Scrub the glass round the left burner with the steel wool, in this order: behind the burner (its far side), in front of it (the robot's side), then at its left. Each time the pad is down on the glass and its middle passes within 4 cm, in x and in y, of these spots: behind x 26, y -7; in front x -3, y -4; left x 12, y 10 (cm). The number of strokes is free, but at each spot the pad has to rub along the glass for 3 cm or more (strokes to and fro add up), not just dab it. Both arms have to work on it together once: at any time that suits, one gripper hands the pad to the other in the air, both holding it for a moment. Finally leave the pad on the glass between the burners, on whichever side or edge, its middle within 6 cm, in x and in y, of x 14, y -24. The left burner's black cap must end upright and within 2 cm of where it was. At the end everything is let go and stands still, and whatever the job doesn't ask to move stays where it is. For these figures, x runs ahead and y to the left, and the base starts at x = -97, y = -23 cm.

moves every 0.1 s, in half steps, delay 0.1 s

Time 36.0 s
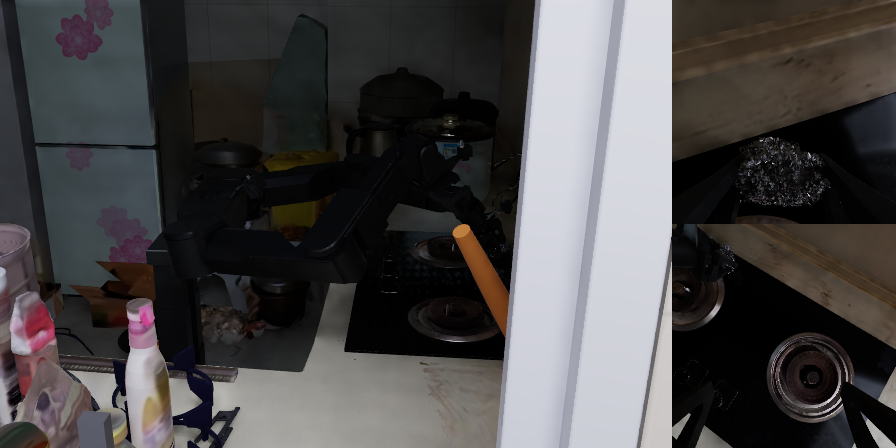C520 R564634646548583529546505411099e494628579 L609688710563573473461499408056e512640761

L496522506
L496522506500502498490
L496526506
L495530508
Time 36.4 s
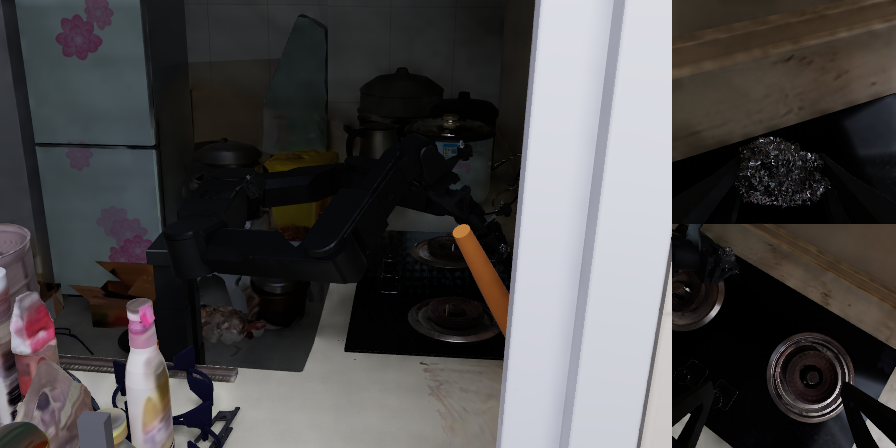C520 R564634646548583529546505411099e494628579 L609690710563572472461499408056e512641761

L494526506
L495520508
L495516508
L495516508
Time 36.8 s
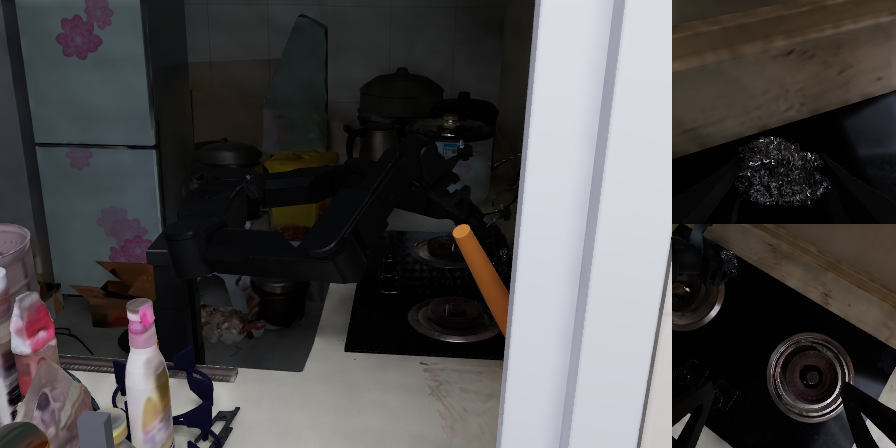C520 R564634646548583529546505411099e494628579 L609692710564572472460499408056e512642761

L495516508
L495516508
L494514504
L496512500
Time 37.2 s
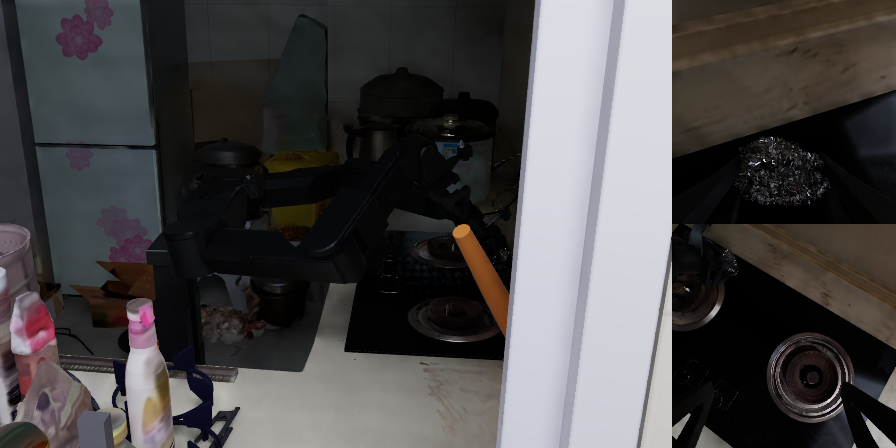C520 R564634646548583529546505411099e494628579 L609692711564572472461499408056e512643762

L496510498
L496510498
L496510498
L496510498
L498508498
L505508516
L512506531
L522506563
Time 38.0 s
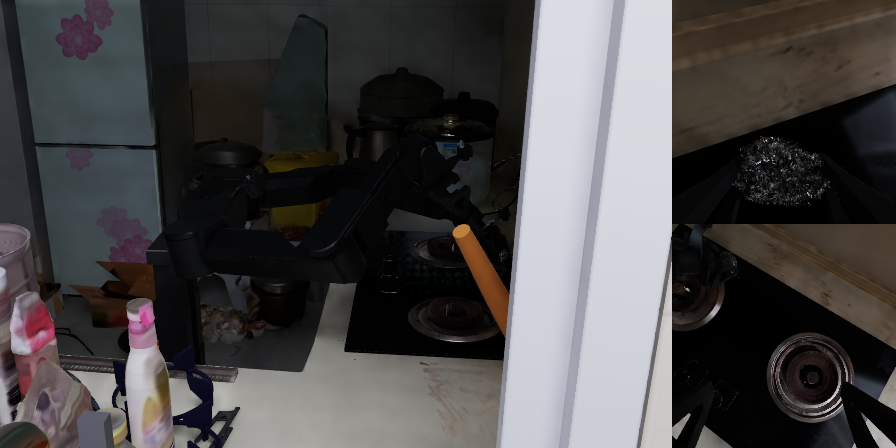C520 R564634646548583529546505411099e494628579 L609692711562572468456499410055e512643763

L530506590502490500490
L526506588502488500490
L518506565502490502490
L511506539502494502490
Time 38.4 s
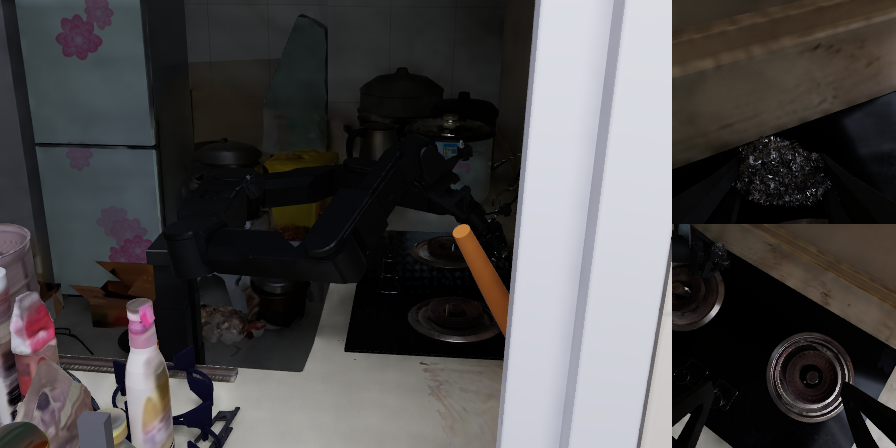C520 R564634646548583529546505411099e494628579 L612692721563572470458499409055e511643764

L502506498502494500490
L496506468502494500490
L479506433
L470506414500506502490e507516487
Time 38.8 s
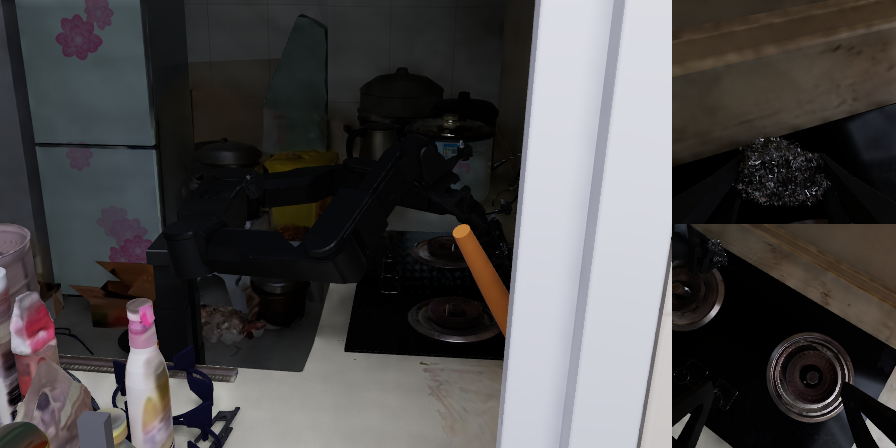C520 R564634646548583529546505411099e494628579 L612692720565572476465501406055e511644764

L477506429500510502490e507516487
L491506456494508502490
L509506519
L522506555
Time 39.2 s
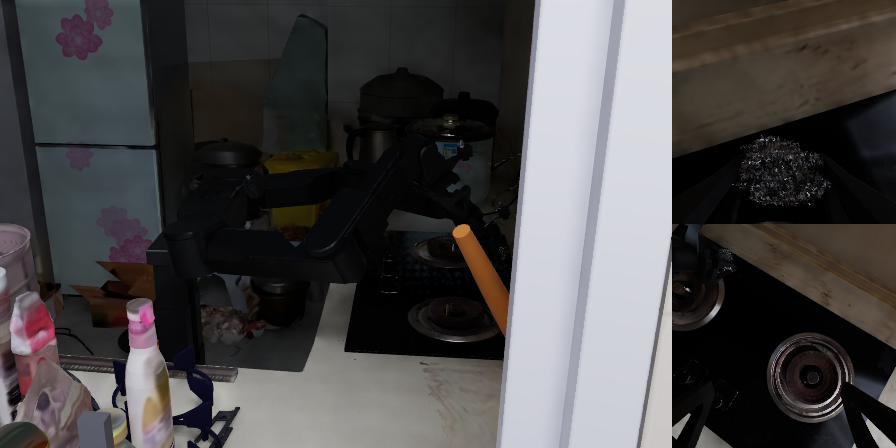C520 R564634646548583529546505411099e494628579 L609692713563572471458501409055e512645764

L524506561500494502490
L523506569500490502490
L514506565500492502490
L512490553500490500490
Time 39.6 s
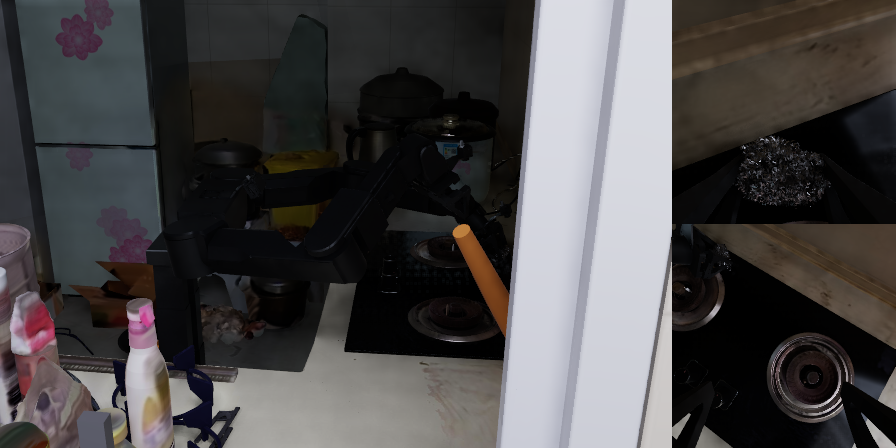C520 R564634646548583529546505411099e494628579 L612692720563572470457500410055e511644765

L509474540500492500490
L499432522
L495390514
L472388506497502492490e473468546
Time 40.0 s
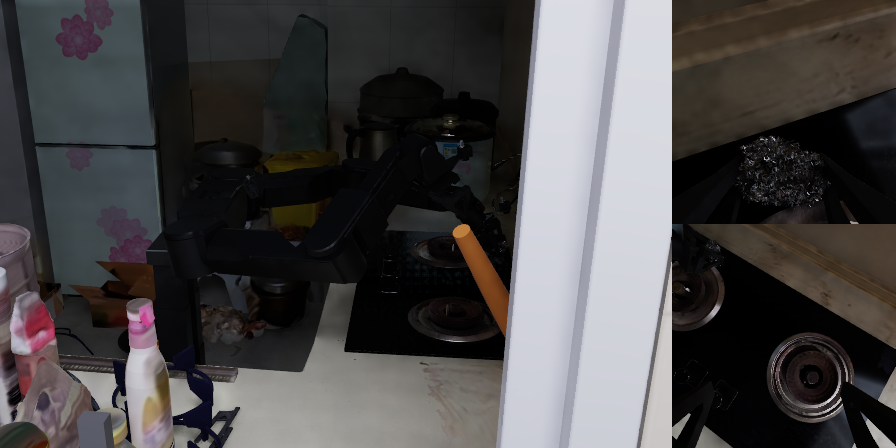C520 R564634646548583529546505411099e494628579 L610688726561575474460500408055e509643769

L449412493495508490490e464484563
L431450485496512496490
L453472487498508498490
L453472481498510496490
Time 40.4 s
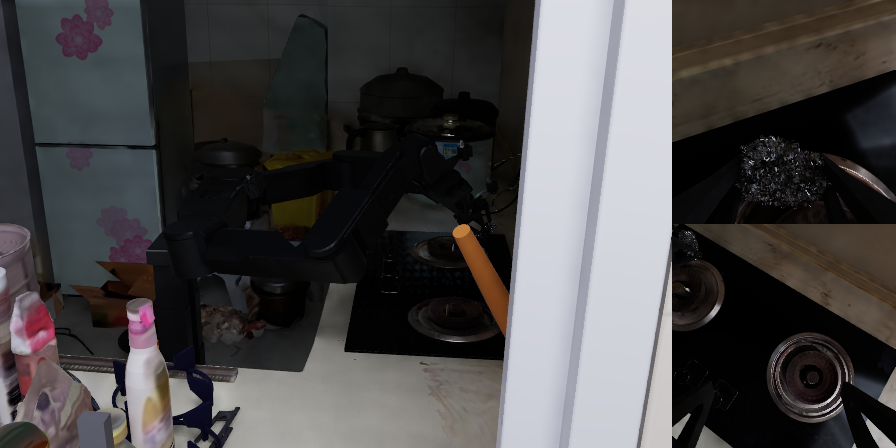C520 R564634646548583529546505411099e494628579 L600679727561574472457501410055e503640779

L441472488496508496490
L425472491496510496490
L449474493498508494490
L447476486498510496490e472508534
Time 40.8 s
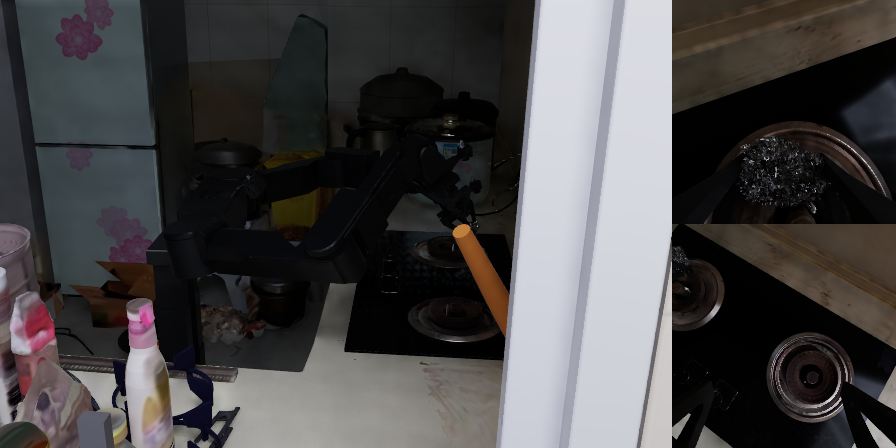C520 R564634646548583529546505411099e494628579 L587678726559574468453500412055e496641788

L437476488498508496490e466512538
L427478491498510494490
L450478497498508494490
L451476493498508496490
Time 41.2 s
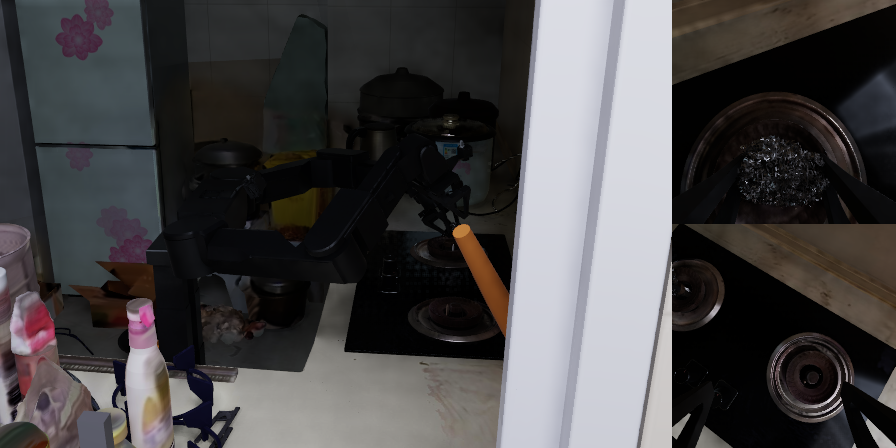C520 R564634646548583529546505411099e494628579 L576678726558574465448500414055e490642795

L439480492498508496490
L426478495498508494490
L448480495498506496490
L449480489498508496490
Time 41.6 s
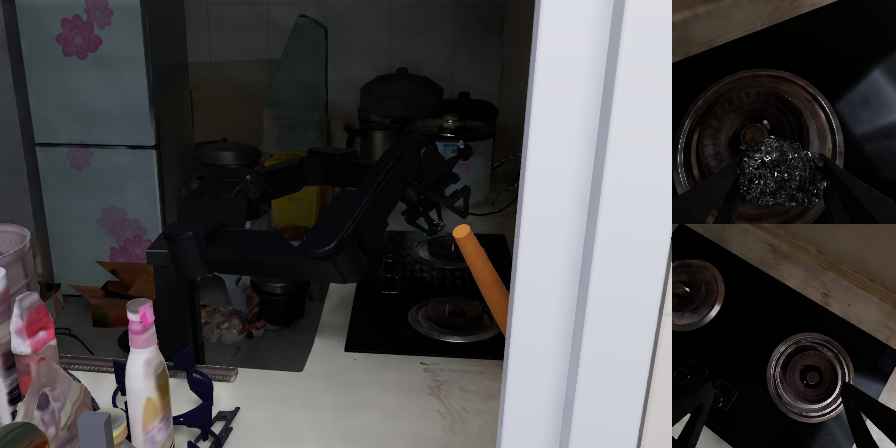C520 R564634646548583529546505411099e494628579 L563678726557573463445501417055e482643801

L439480492498508496490
L424480495498510496490e456510531
L450482495498506496490e471510522
L451492491498508496490
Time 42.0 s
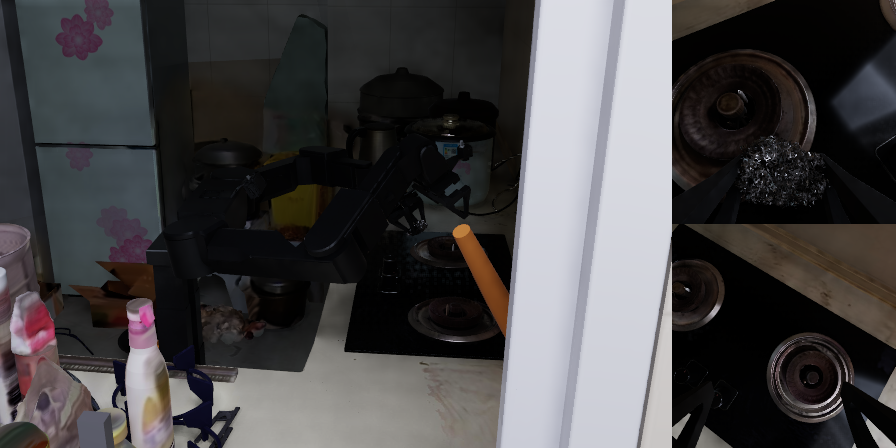C520 R564634646548583529546505411099e494628579 L552678725555574460441499419055e477644805

L443498494498508496490
L430504499498508496490
L454498497498506496490
L480518493498506496490
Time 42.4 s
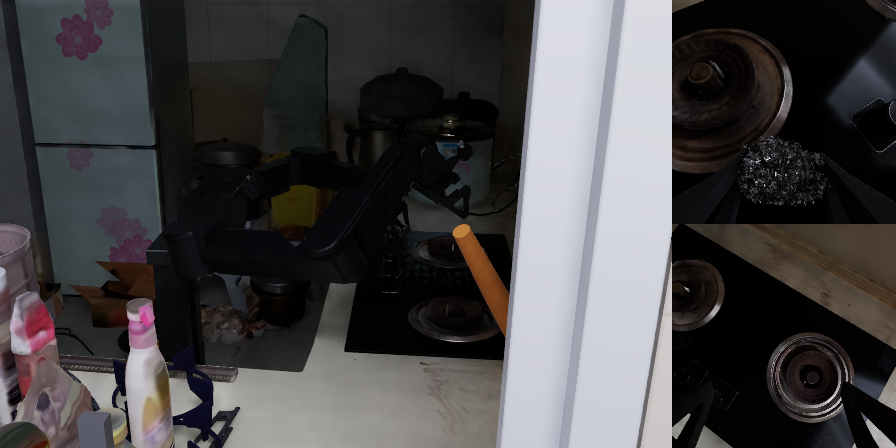C520 R564634646548583529546505411099e494628579 L541681725553573456437500422055e471646809

L498544496500504496490
L494562502502504500490
L496550502
L502534504e500522500
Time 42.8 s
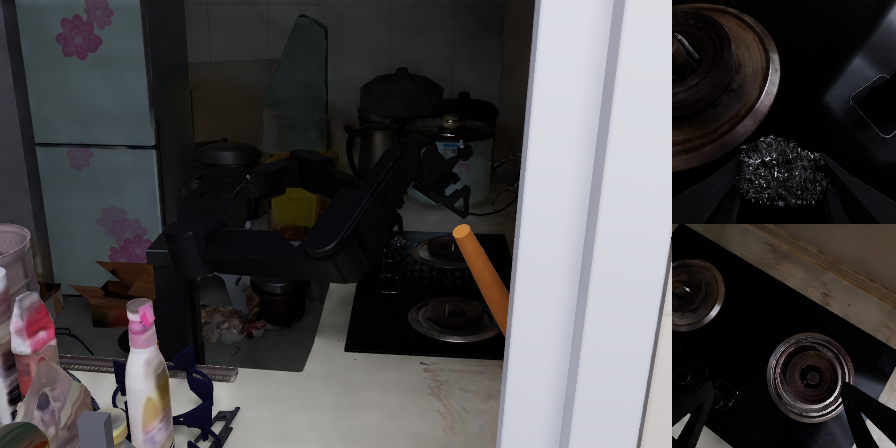C520 R564634646548583529546505411099e494628579 L539692724552572455435500424055e469648810

L506514524e483512509
L505506544
L515506573
L526506588500492502490
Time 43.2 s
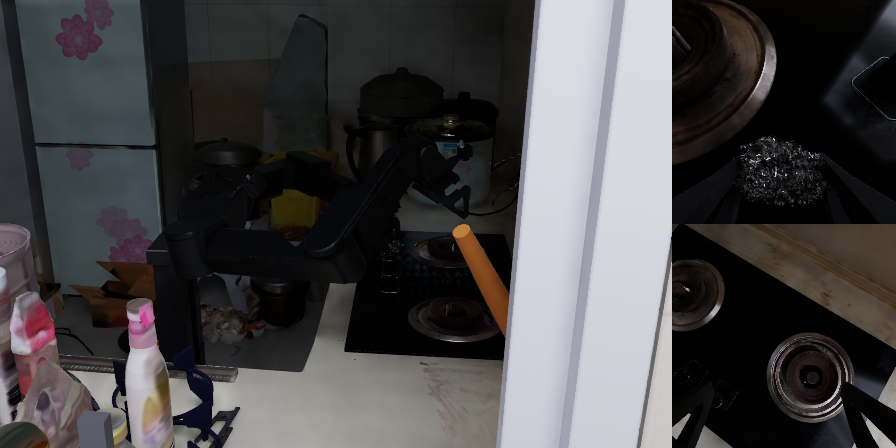C520 R564634646548583529546505411099e494628579 L538692728552571452431502428055e465649812

L530506582500488504490
L526506554500488504490
L518506525500492502490
L507506484
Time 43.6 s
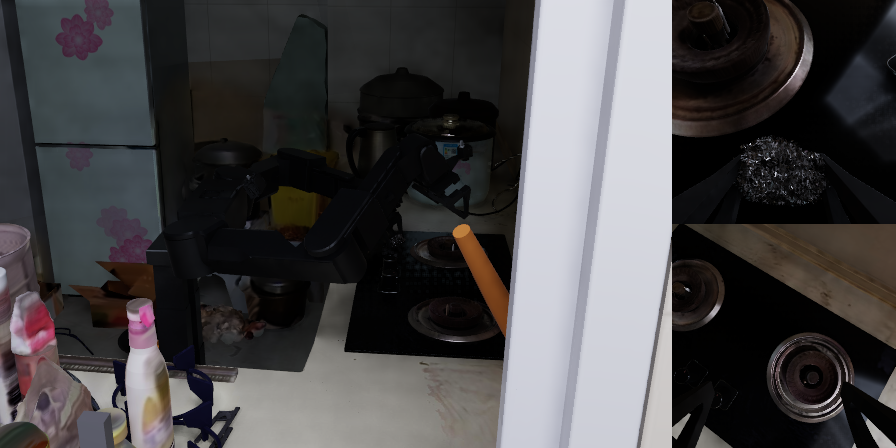C520 R564634646548583529546505411099e494628579 L541692738554571455435501424055e461648813

L499506454
L488506433
L485506425500510502490
L492506434500506502490
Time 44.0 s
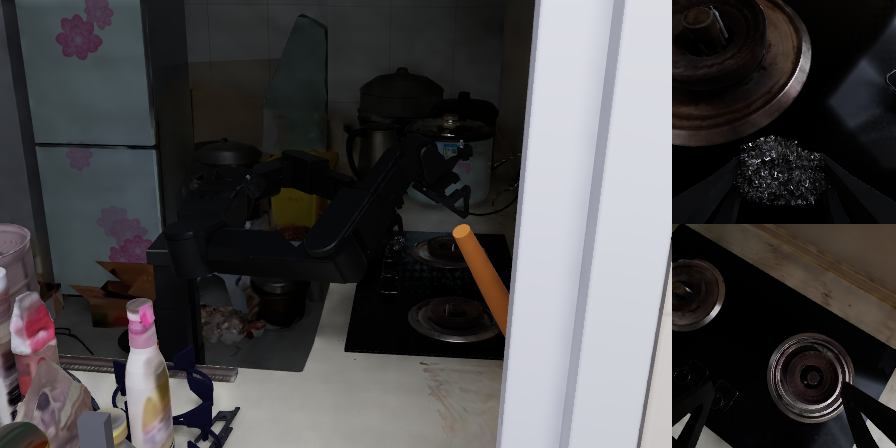C520 R564634646547583529546505411099e494628579 L541692730555571457437501422055e465650812

L494506474500506502490e516516493
L495506514500506502490e482508507
L510506559
L526506584502494502490
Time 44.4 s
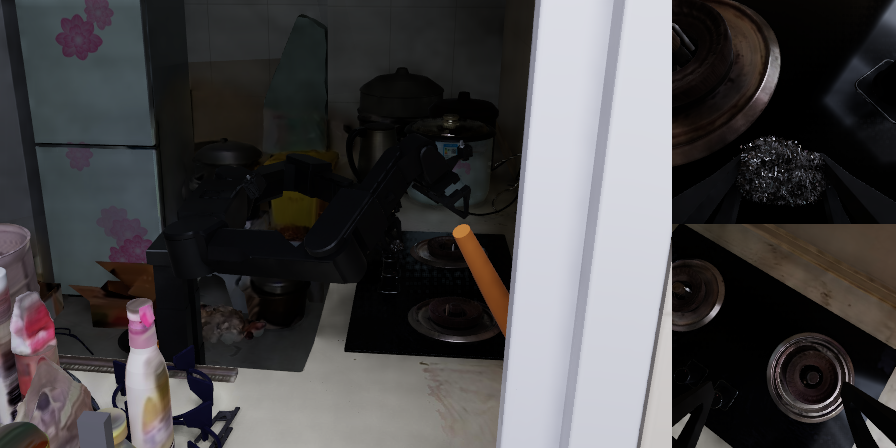C520 R564634646548583529546505411099e494628579 L538692728552571452431501428055e465651812

L536506590500488504490
L546506587500488504490
L550506585500490502490
L554506583500488502490
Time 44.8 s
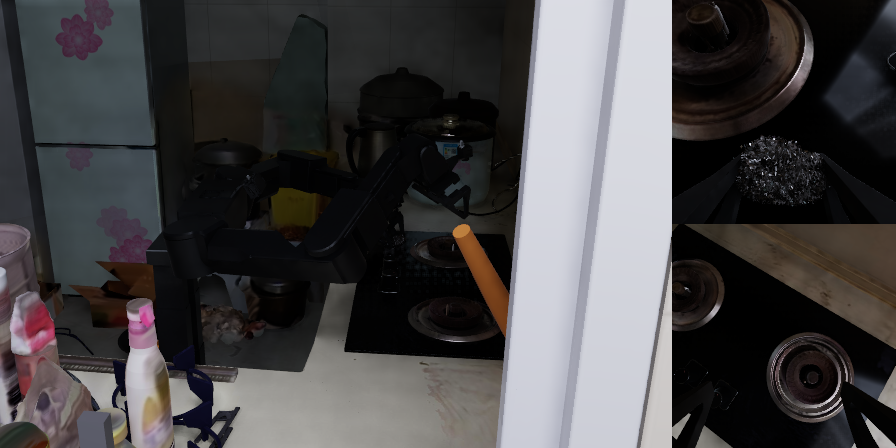C520 R564634646548583529546505411099e494628579 L543692740551571452431501428055e460649814

L560506582500488502490
L565506580500490502490
L567506574500488502490
L574506563500488502490
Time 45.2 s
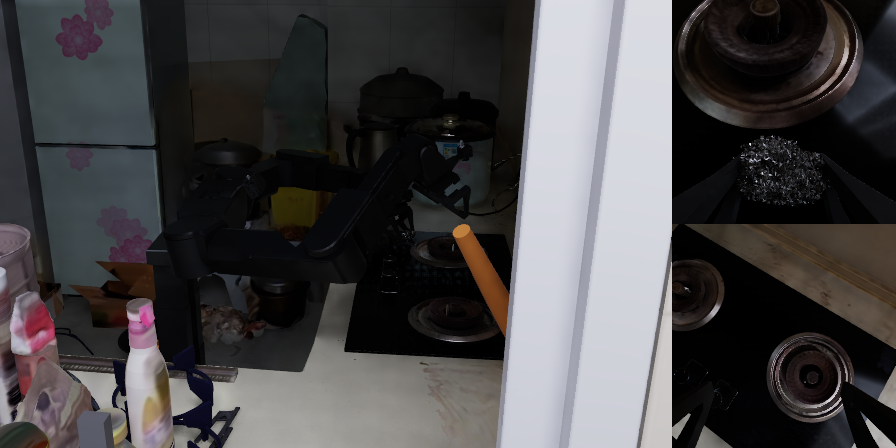C520 R564634646548583529546505411099e494628579 L552692753553571453433501426055e461649814

L578506551500492502490
L575506547500492504490
L577506541500492504490e551522477
L585506536500492502490e558524470
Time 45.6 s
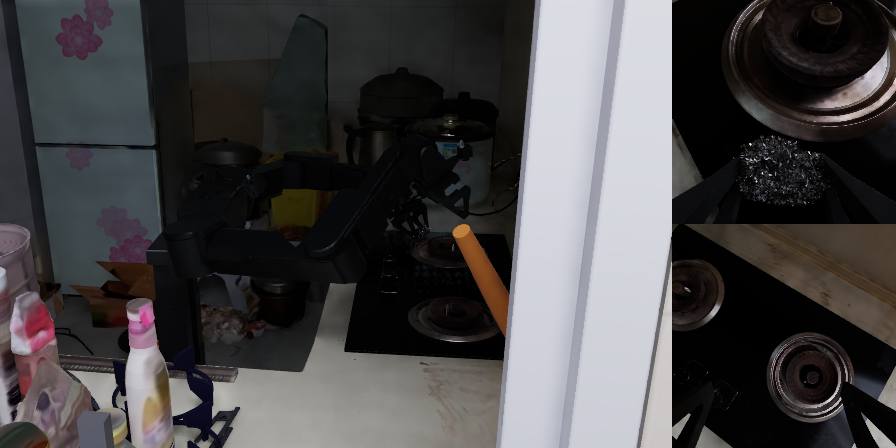C520 R564634646548583529546505411099e494628579 L563692759551572454432500426055e468650810

L580506527498492500490
L578506521500492500490
L583506516502492502490
L577506511500494502490
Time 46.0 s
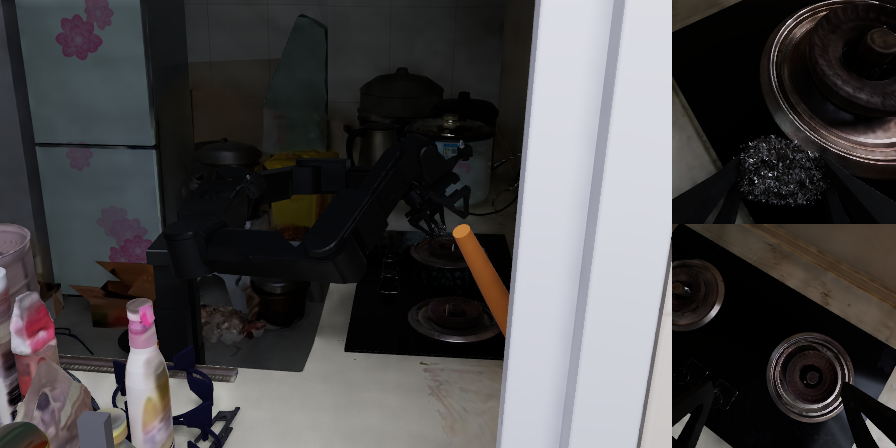C520 R564634646548583529546505411099e494628579 L577692761552571453433500426055e477653805

L565506506500494502490
L557506508502492502490
L521506509502494502490
L483506513
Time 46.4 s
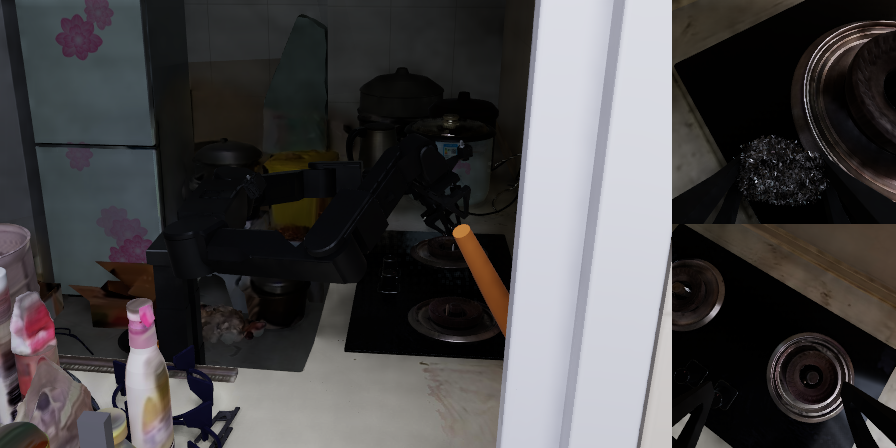C520 R564634646548583529546505411099e494628579 L586692760553571454434500425055e483653801

L445508514
L426508509
L440508498
L471508488e483512511
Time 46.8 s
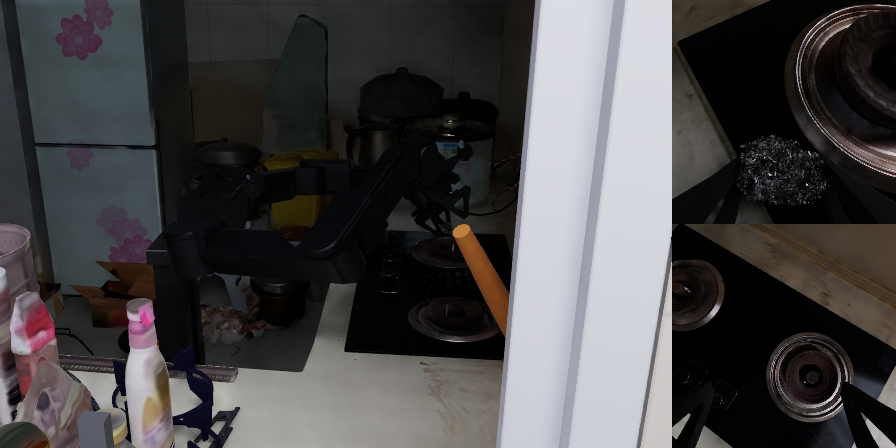C520 R564634646548583529546505411099e494628579 L575692764554572456436501423055e477653805

L495508488e500514500
L531506490
L561506488
L566506496
